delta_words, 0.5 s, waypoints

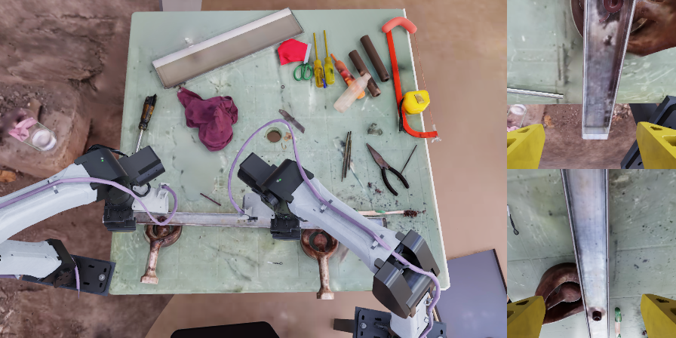R 81 941 208, 12 99 -1, 6 0 100, 65. L -294 950 228, -13 99 -2, 5 -2 -100, 65. Camera 1051, 0 95 32, 100 0 0

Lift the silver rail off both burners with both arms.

R right 0 tipaway 0 open 1 L left 8 up 12 near 12 cw 4 tipleft 2 open 1
